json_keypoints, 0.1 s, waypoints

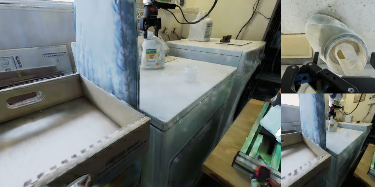R 658 26 175, 0 0 -100, 0 100 0, 88. Camera 60 645 258, 67 -59 -46, -67 -74 -2
{"arm": {"points": [659.0, 25.8, 294.8, 658.6, -27.4, 174.5, 658.2, 80.2, 175.0]}}

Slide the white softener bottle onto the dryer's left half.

{"arm": {"points": [656.5, 26.8, 295.4, 657.2, -27.3, 175.6, 657.7, 80.3, 175.3]}}
